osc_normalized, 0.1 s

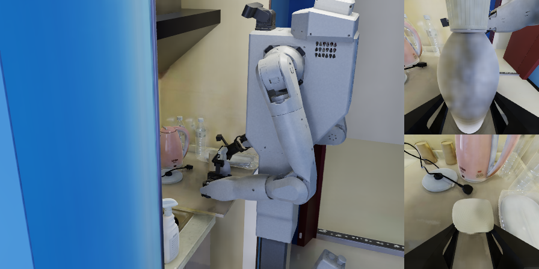R 413 -309 73, 81 10 -58, 12 -99 0, 48. L 287 -83 86, 3 -98 -18, -100 -3 1, 68. Camera -316 1677 984, 35 -87 -34, -93 -38 0

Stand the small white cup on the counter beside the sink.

[0.005, 0.004, 0.052, 0.001, 0.007, -0.002, 0.00, 0.003, 0.001, 0.050, 0.000, 0.000, 0.000, 0.38]
